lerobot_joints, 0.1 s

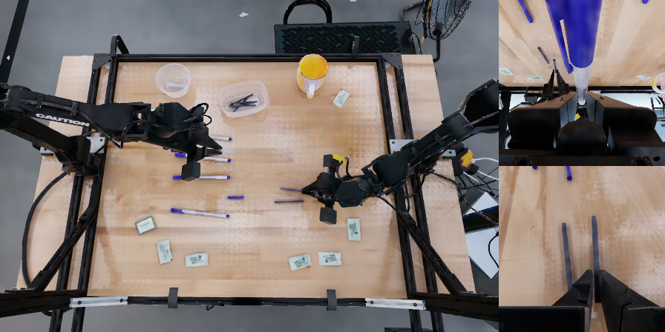R joints 31 80 17 18 27 26, -77 -168 34, 9 76 -64, 99 -12 0, 4. L joints 1 78 47 -10 1 1, -2 71 154, 0 -76 -65, 100 -1 0, 8. Camera -309 -17 972, 31 1 -95, 1 -100 -1
{"right_j1.pos": 30.6, "right_j2.pos": 80.4, "right_j3.pos": 16.7, "right_j4.pos": 17.5, "right_j5.pos": 26.6, "right_j6.pos": 26.0, "right_grip.pos": 5, "left_j1.pos": 1.3, "left_j2.pos": 78.2, "left_j3.pos": 47.3, "left_j4.pos": -10.0, "left_j5.pos": 0.7, "left_j6.pos": 0.8, "left_grip.pos": 10}

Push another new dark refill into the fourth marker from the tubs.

{"right_j1.pos": 30.6, "right_j2.pos": 80.4, "right_j3.pos": 16.7, "right_j4.pos": 17.7, "right_j5.pos": 26.6, "right_j6.pos": 26.0, "right_grip.pos": 0, "left_j1.pos": 1.3, "left_j2.pos": 78.2, "left_j3.pos": 47.3, "left_j4.pos": -10.0, "left_j5.pos": 0.7, "left_j6.pos": 0.8, "left_grip.pos": 0}
